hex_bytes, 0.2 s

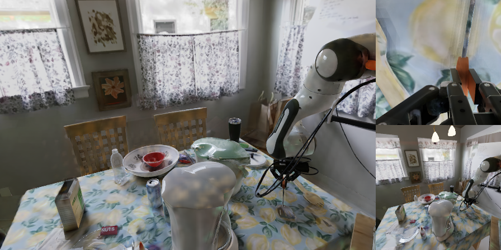R 421 671 850, 2 100 4, -95 1 31, 14. Camera 701, -2 37 93, 100 6 0

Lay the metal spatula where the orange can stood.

7FF8018078047F9803FFF
